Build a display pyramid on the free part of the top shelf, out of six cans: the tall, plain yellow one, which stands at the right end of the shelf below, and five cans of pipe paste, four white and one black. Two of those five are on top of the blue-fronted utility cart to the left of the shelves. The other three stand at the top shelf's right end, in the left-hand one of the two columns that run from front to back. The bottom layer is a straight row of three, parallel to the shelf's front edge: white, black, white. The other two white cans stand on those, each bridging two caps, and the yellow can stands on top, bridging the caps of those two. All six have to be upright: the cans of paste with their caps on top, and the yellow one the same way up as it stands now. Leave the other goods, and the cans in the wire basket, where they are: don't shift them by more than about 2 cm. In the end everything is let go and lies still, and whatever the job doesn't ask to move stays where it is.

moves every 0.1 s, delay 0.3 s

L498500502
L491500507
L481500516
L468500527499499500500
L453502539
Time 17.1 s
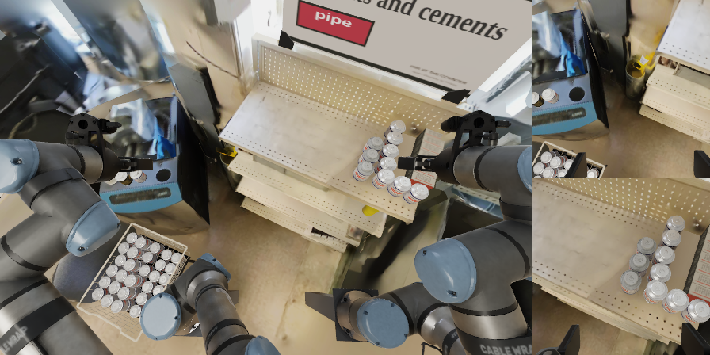C566 R593640324500587550600502496087 L411644327502589546600499497087

L439506551
L424512561498499501500
L411520571
L398531578498498501500
L419527562
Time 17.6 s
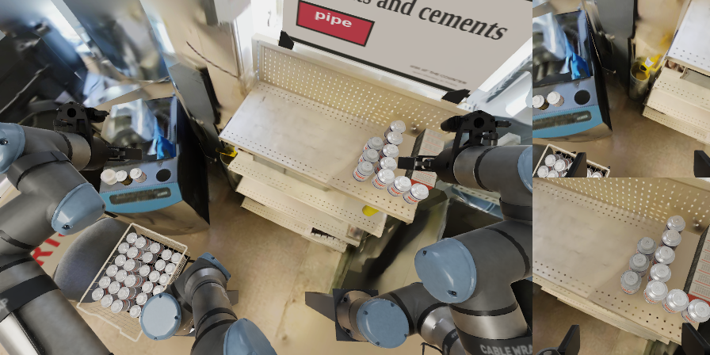C566 R593640324500587550600502496087 L401645336502589545600499498087

L411538565498498500500
L403551569498498500500
L421544555
L409559561498499500500
L400576564497498501500
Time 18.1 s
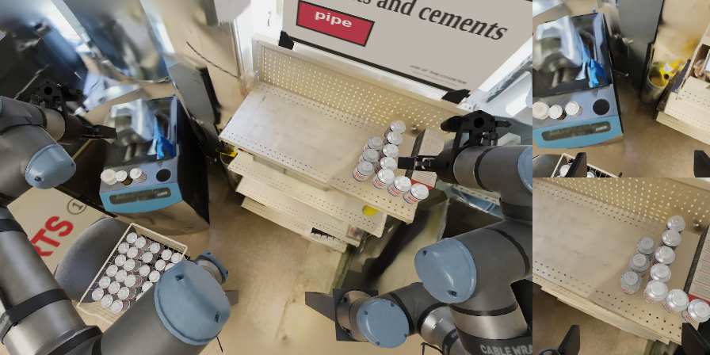C566 R593640324500587550600502496087 L375652356501590543600500499087

L419564551
L409583555
L434564539
L423585544498499500500
L414606546
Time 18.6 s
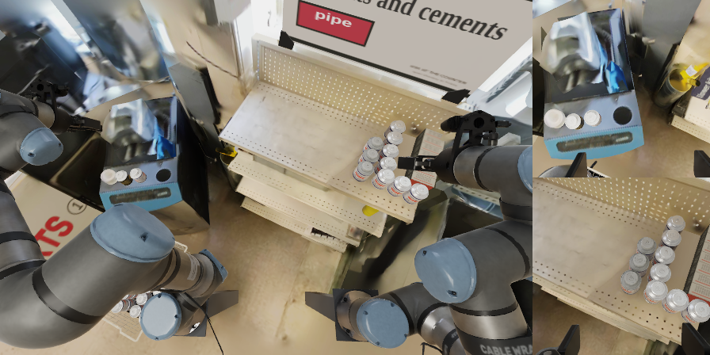C566 R593640324500587550600502496087 L348671375500591541600500501087

L429590536
L423610537498498500500
L444584525
L438605525
L436624523498498500500
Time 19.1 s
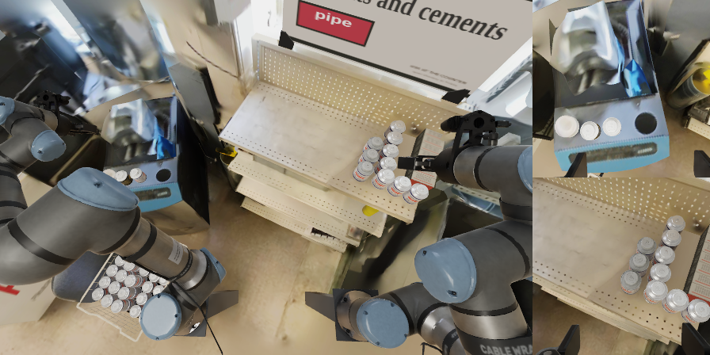C566 R593640324500587550600502496087 L324696388499592539600500502087

L448603518
L447620515
L450630511498499500500
L462605507
L464615503498499500500
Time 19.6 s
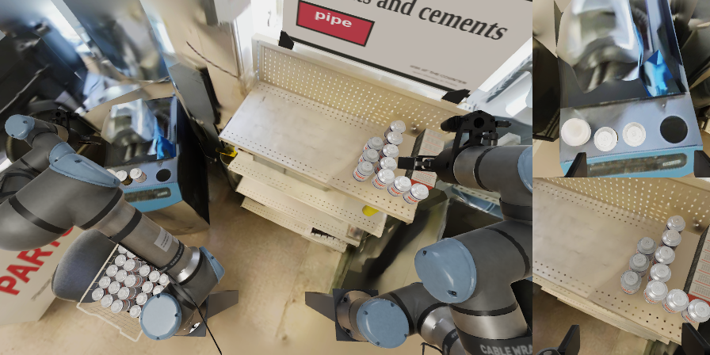C566 R593640324500587550600502496087 L306728395499593538600500504087

L468618499
L472623495498499500500
L476621493
L482609491498499500500
L487591491
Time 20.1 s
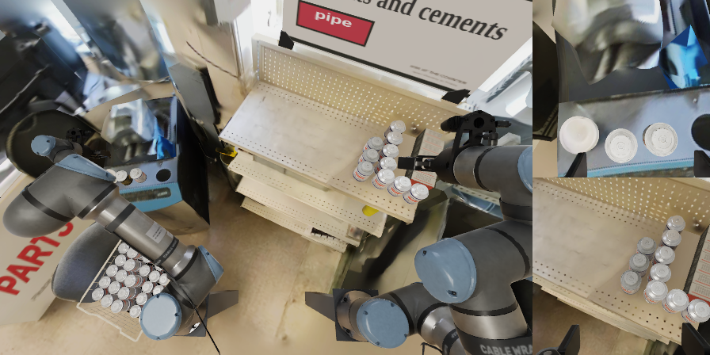C566 R593640324500587550600502496087 L294763398499593536600500505087

L491567492
L495543494
L497525496
L498513498
L498506499
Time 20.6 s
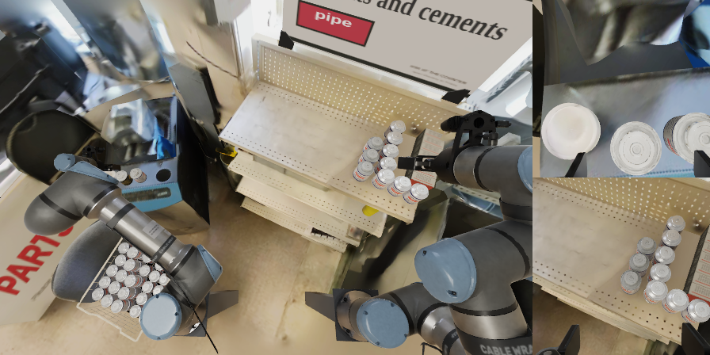C566 R593640324500587550600502496087 L289793395498594534600500506087

L498503499
hold
hold
hold
hold
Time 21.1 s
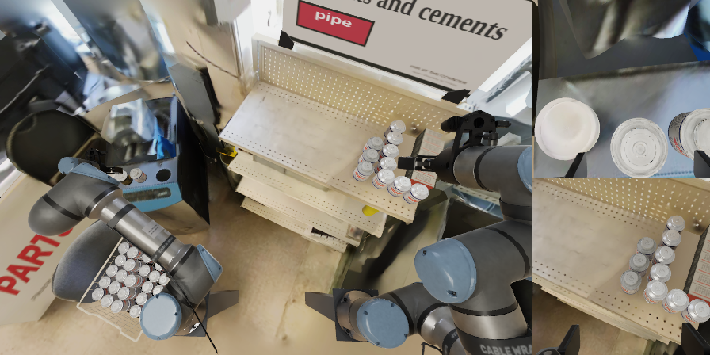C566 R593640324500587550600502496087 L289798395498594534600500506087

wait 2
R500502504500501500500
R501506516498505501500
R502515535497511502500
R505526557495518503500
R508540578493526503500
R512557596492532504500
R517575608491537504500
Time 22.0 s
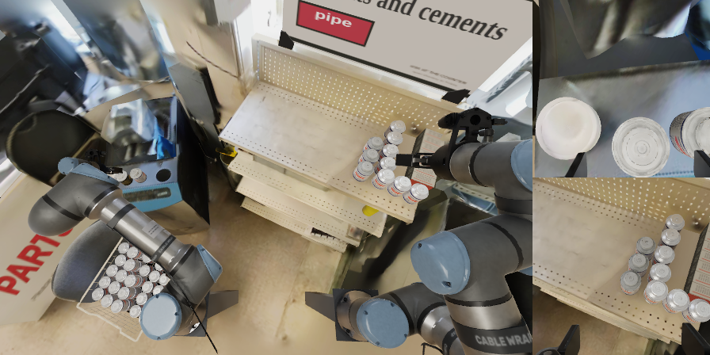C566 R593641327501587549600503493087 L288798395498594534600500506087

R515563586493530503500
R520577588494532502500
R525591587494534502500
R521575568495527501500
R526590570495529501500
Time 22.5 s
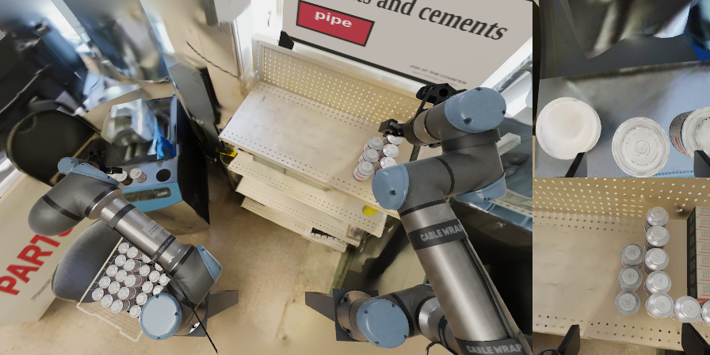C566 R596658354511591539592505462087 L288798395498594534600500506087

R529600567495530500500
R533611565496532500500
R527589549497525500500
R527587541497523499500
R524576531498520499500
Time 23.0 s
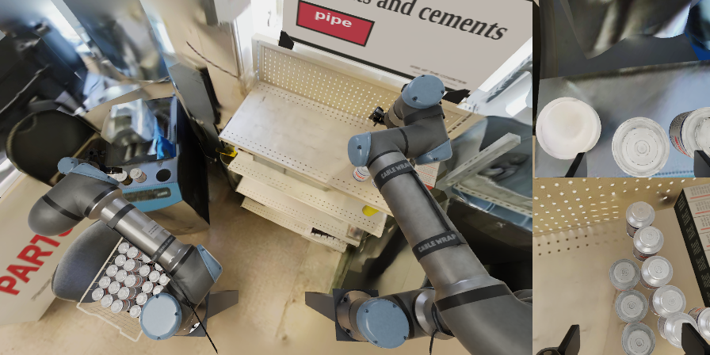C566 R603683376521593529576503435087 L288798395498594534600500506087

R519562523498516499500
R514544516499511499500
R509527509500507500500
R505514505500504500500
R503506503
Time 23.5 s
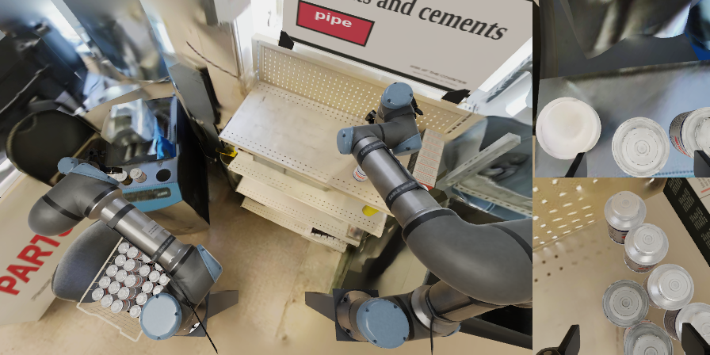C566 R611709389527594520559500419087 L288798395498594534600500506087

R502503502
R501501502
hold
hold
hold
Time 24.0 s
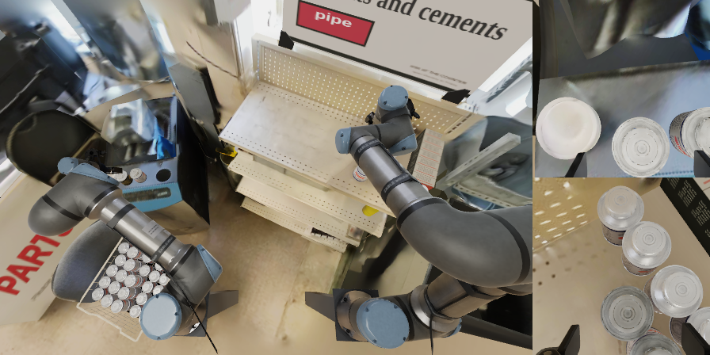C566 R612714390528594519555500417087 L288798395498594534600500506087

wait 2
R501505500500499500471
R502511501500499500471
R503515501500499500471
R504520501
R505523501500500500481
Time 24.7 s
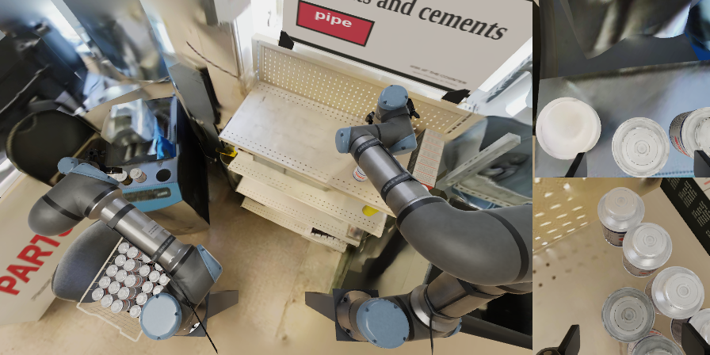C566 R613714391528594519555500416087 L288798395498594534600500506087

R505523502500500500495
R505523502
R505524502
R504523502
R503518501499500500460
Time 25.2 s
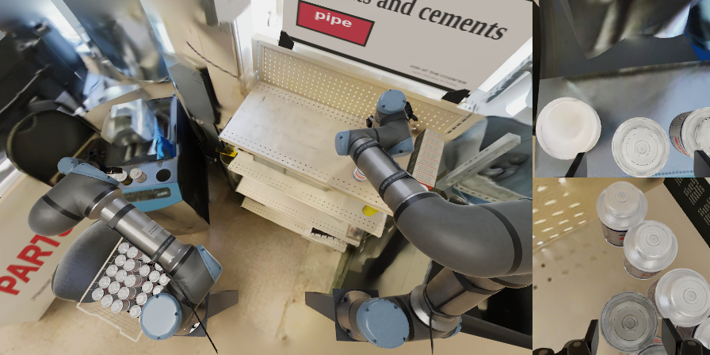C566 R614719392528594519555500417058 L288798395498594534600500506087

R502512500499500500460
R501507500499500500460
R500504499
R500502499500500500460
R500502499500500500460
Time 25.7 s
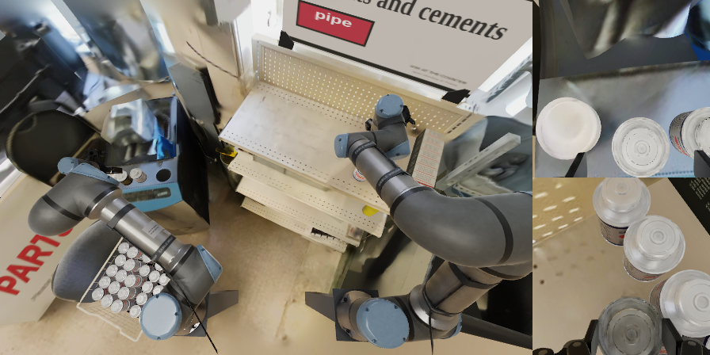C566 R615725392529594519555500417054 L288798395498594534600500506087

R500502499500500500460
R500502499500500500460
R500502499
R500502498
R500502498
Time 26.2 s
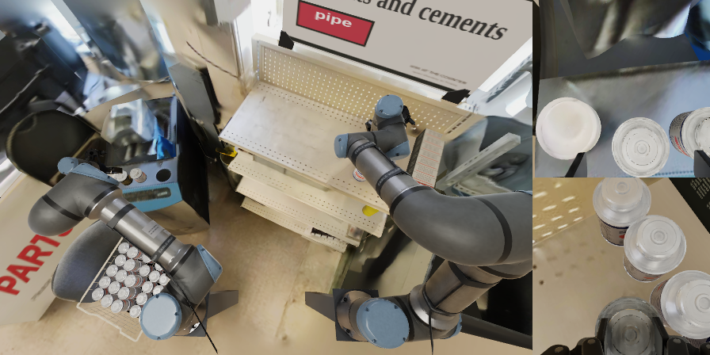C566 R615725392529594519555500417042 L288798395498594534600500506087

R500502498
R497482500499498500490
R493461501499496500490
R483444507499489500490
R474430514500483500490
R466426518500477500490
R461425520500474500490
R469442516501479500490
R478459511501486500490
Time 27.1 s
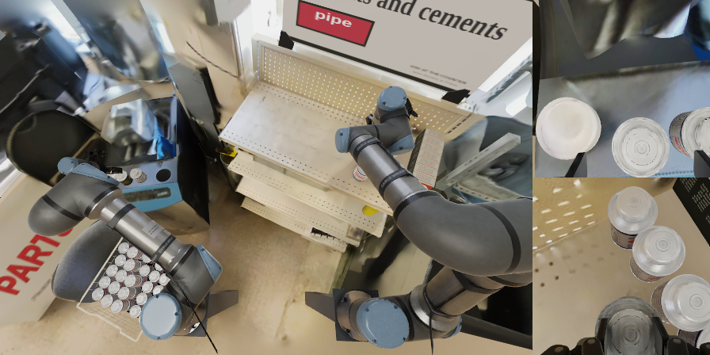C566 R612715394527594520561499421042 L288798395498594534600500506087

R487475506501492500490
R493486502501496500490
R496491501
R498494500
R498496500
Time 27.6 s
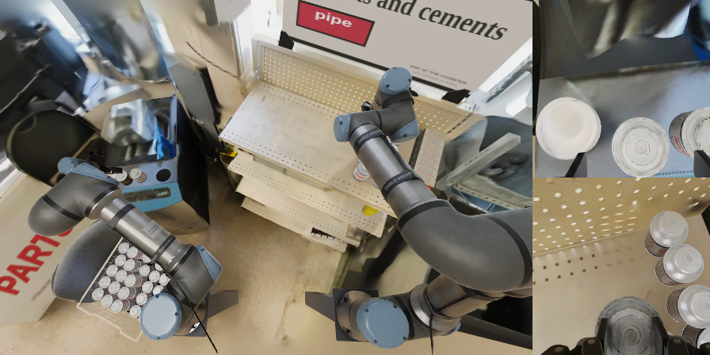C566 R604700398523594525575499434042 L288798395498594534600500506087

R499497500
hold
hold
hold
hold
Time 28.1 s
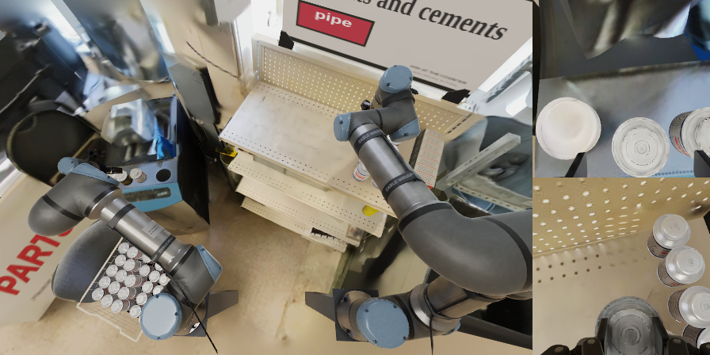C566 R603698398523594526576500435042 L288798395498594534600500506087

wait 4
R486506499499499500490
R449519497499495500490
R401536489499490500490
R357552476499485500490
R376545477500487500490
R364549464500485500490
R402535471500489500490
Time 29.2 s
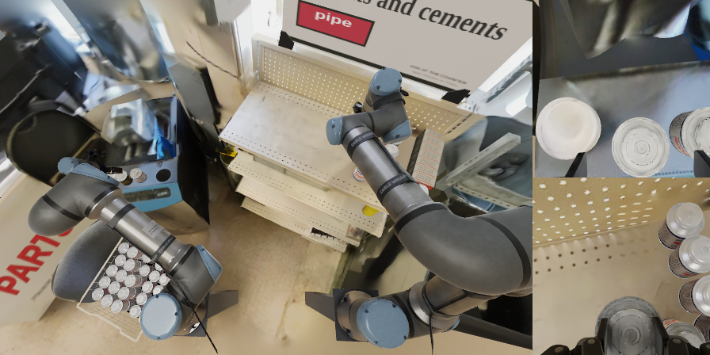C566 R593702398521594526578500437042 L288798395498594534600500506087

R401535464501488500490
R418529466501490500490
R440521473501493500490
R462513482500495500490
R479507490
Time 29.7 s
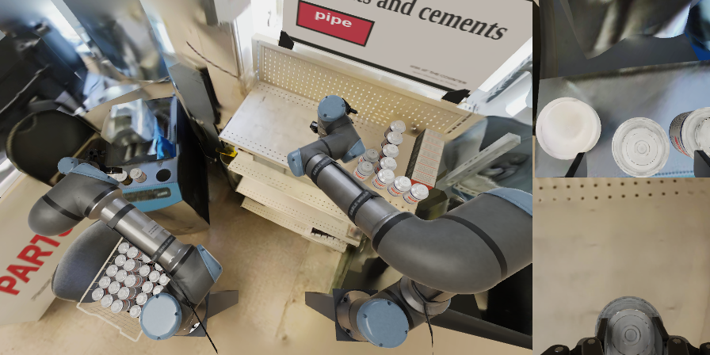C566 R556715389518594529586500449042 L288798395498594534600500506087

R490503495
R495501497
R498500498
hold
hold
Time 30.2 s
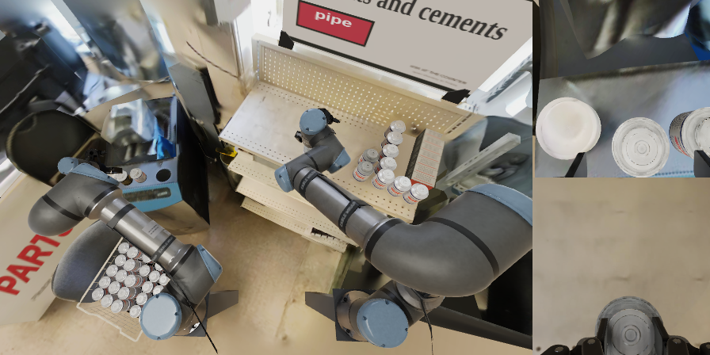C566 R544719384516594530588500453042 L288798395498594534600500506087

hold
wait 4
R501504501 L502505499500500500471
R500507501 L504511499500500500471
R500508501 L505513498500500500471
R500511500 L505517500
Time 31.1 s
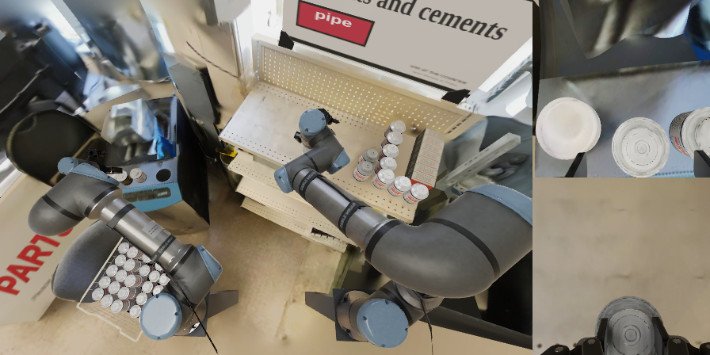C566 R544719383516594530589500454042 L288798395498594534600500506087

R500513500 L504520502500500500485
R500512500 L502518503
R500513500 L500519505
R500513499 L500520505
R500512499 L500518505
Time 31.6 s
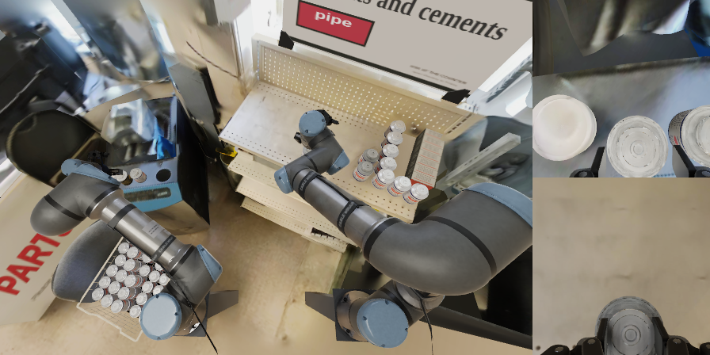C566 R544721384516594530589500454042 L290802394498594534600500506058

R500509499500500500517 L500513504500500500460
R500507499500500500517 L500509502500500500460
R500505500500500500517 L500505501500500500460
R500504500500500500517 L500502501
R500503500500500500517 L500501501500500500460
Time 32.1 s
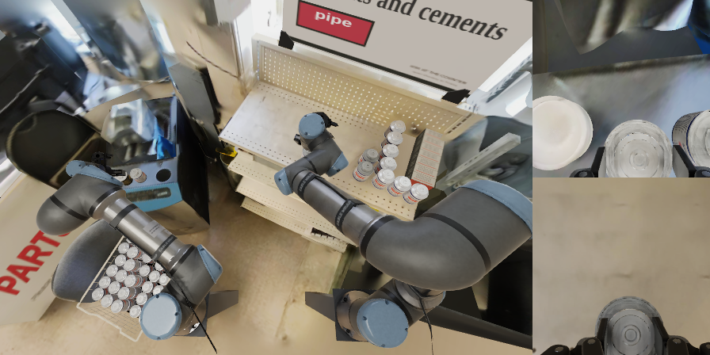C566 R544724384516594530589500454042 L290807396498594534600500506058

R500503499 L500501500500500500460
R500502499 L500501500500500500460
L500501500500500500460
hold
hold
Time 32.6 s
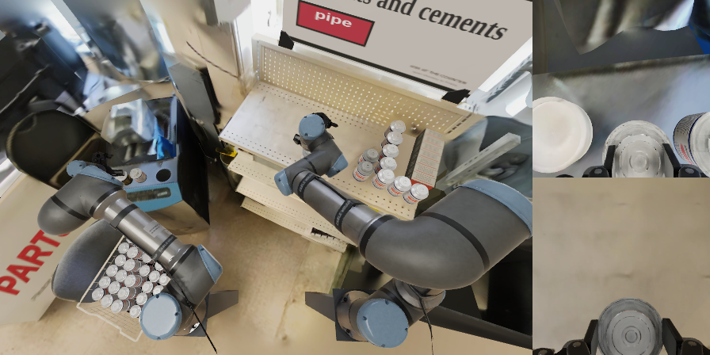C566 R544725384516594531589500454059 L289808396498594534600500506042

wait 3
R500491500 L501485499
R500482500 L501470499500502500490
R500473501 L501455499500505500490
R500466501 L499442501500508501490
R500472501 L499452501500507500490
R500480501 L499465500500505500490
R500487501 L499478499
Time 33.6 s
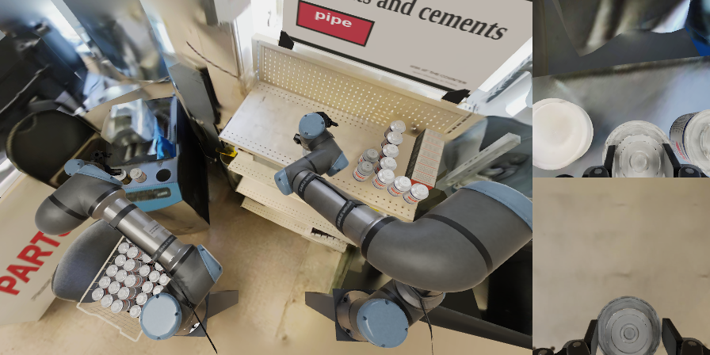C566 R544722383516594530589500454059 L290803396499594534600499504042

R500493501 L499487499
R500496501 L498492499
L498494500
L498496500
L499497500
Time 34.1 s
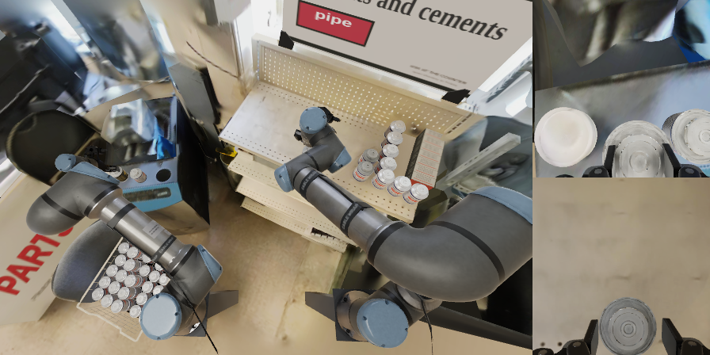C566 R544716383516594530589500454059 L290794396501594534600499499042

hold
hold
hold
hold
R500502499
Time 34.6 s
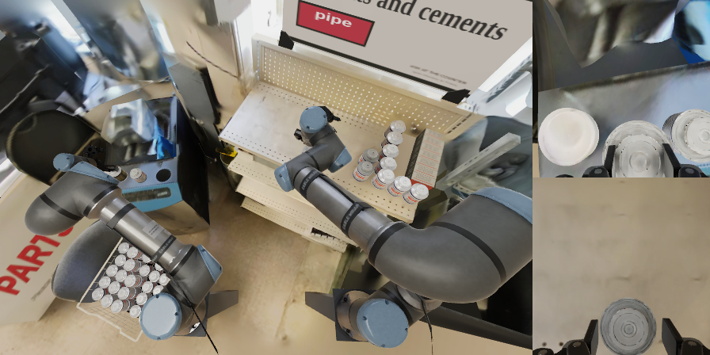C566 R544716384516594530589500454059 L290792396501594534600499499042

hold
hold
hold
hold
hold
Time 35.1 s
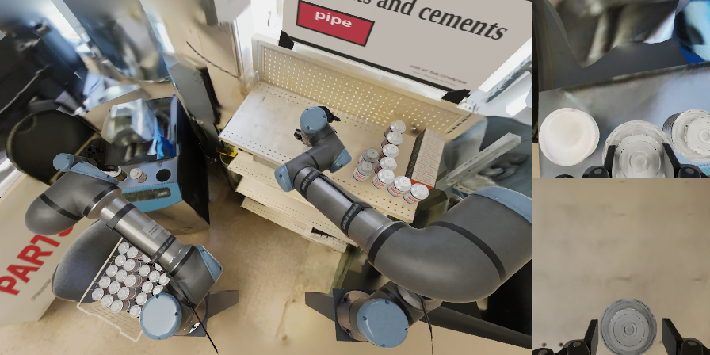C566 R544716384516594530589500454059 L290792396501594534600500499042

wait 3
R519499501500505500500
R565497501500515500500
R624494496500529500500
R616494496500527500500
R649493484500535500500
R613494484500526500500
R626494474500530500500
R609495473500526500500
R583496478500520500500
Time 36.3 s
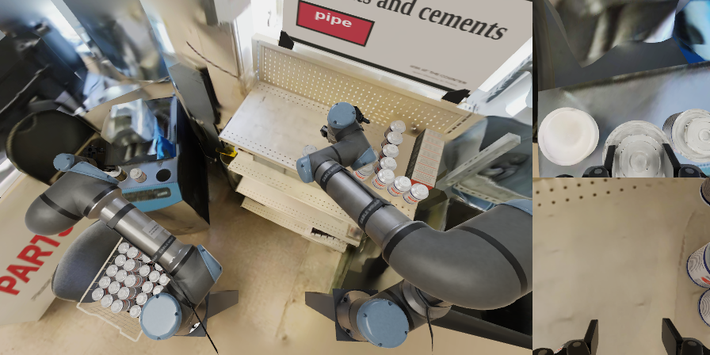C566 R577715382523594525573500431059 L290793396501594534600500499042

R555497484500513500500
R530498490500508500500
R515499495500504500500
R507499498
R504499499
